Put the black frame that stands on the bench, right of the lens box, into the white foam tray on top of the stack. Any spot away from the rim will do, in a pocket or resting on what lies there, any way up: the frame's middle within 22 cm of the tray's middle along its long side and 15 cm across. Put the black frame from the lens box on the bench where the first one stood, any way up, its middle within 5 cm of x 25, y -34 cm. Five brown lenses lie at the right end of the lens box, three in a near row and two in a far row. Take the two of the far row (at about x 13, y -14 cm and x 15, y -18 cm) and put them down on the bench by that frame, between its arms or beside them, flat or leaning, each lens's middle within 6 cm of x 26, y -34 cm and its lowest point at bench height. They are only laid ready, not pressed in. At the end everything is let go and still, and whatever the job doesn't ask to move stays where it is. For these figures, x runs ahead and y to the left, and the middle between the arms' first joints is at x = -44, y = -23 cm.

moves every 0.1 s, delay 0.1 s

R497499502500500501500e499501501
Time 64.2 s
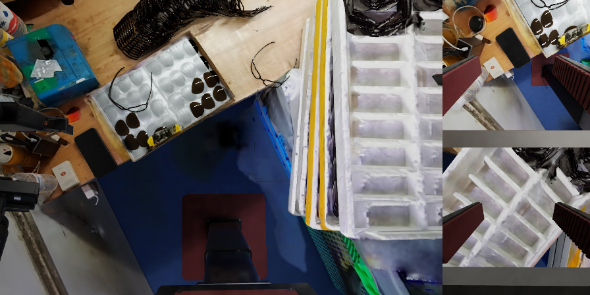C584 R613650306499595530575481563087e660626274 L392711283503600500600497499087e365684245

R488495510501500505500e496501503
R477492519501501510500e491504505
R467488528501501514500e486506508
R459484537501502517500e480507511
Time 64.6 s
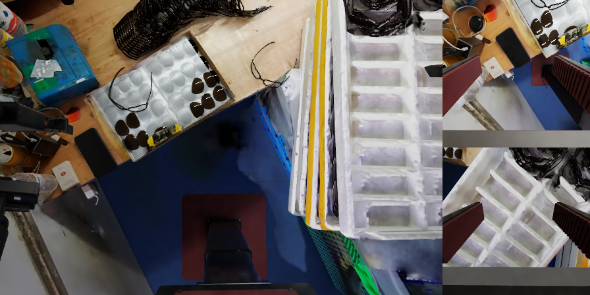C584 R607649311491595529578489562087e657628276 L392711283503600500600497499087e365684245

R453481545501503520500e475508513
R449480552500503522500e471508514
R447481558499504521500e466506515
R446484562499505520500e461504515
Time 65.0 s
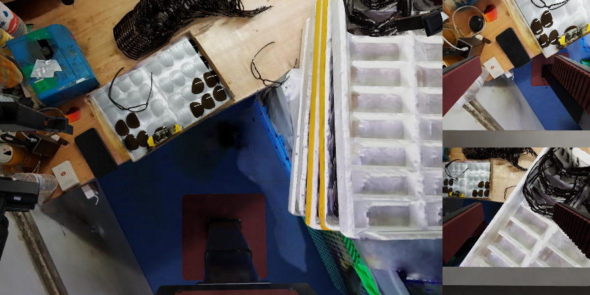C584 R587642331465589530581512557087e646631281 L392711283503600500600497499087e365684245

R445490564498506518500e457502514
R443498563497506515500e453499513
R442507560497506511500e450496511
R441517554497505507500e449493509
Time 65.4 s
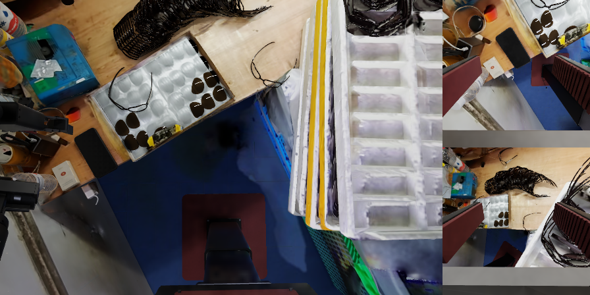C584 R564641357448580531581534549087e628632286 L392711283503600500600497499087e365684245

R441525547497503503500e448489506
R441533538498502499500e448487503
R443538528498501496500e450486499
R447539519500499493500e452483497
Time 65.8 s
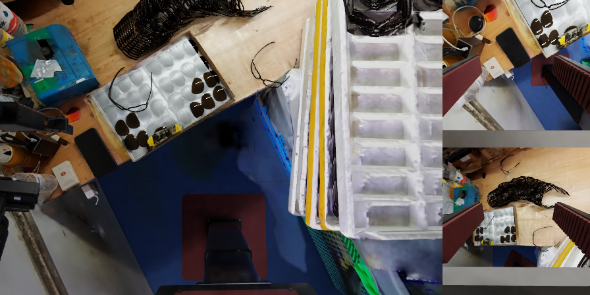C584 R540655376448580530582537543087e608629288 L392711283503600500600497499087e365684245

R452539510500498491500e455483494
R458536504502497490500e458483492
R464532499502496489500e464485491
R472526498503495490500e469484491
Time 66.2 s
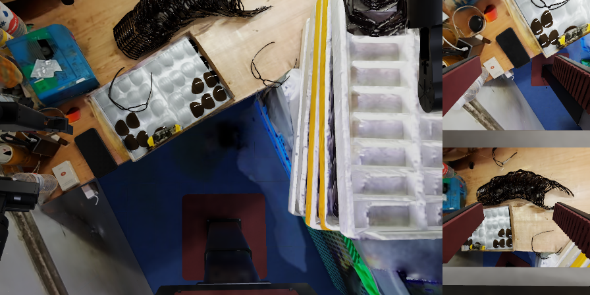C584 R522673379459587529585525545087e590624285 L392711283503600500600497499087e365684245

R478520496503496492500e477489492
R484512497503497494500e483492494
R491505499502498496500e489493496
R496498500e494494498
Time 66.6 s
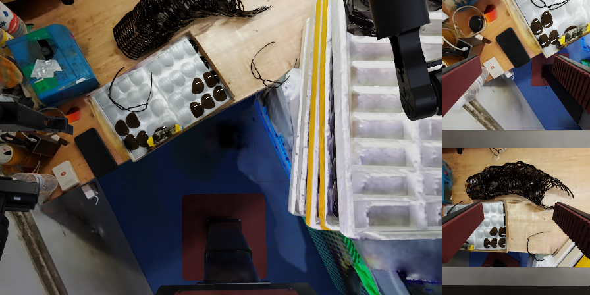C584 R514683378468590530585514550087e581621282 L392711283503600500600497499087e365684245

R498495501
R499494502
R499494502
R499495502
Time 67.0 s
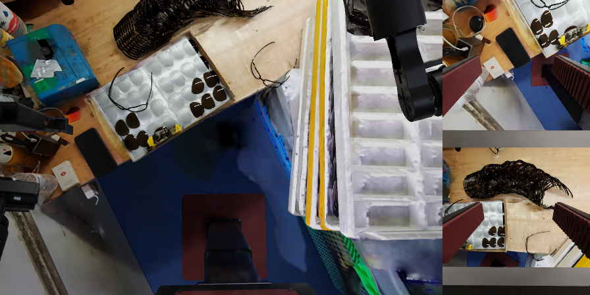C584 R514683377468590530585513551087e580620282 L392711283503600500600497499087e365684245

R499495502
R500496501
R500498501
hold
hold
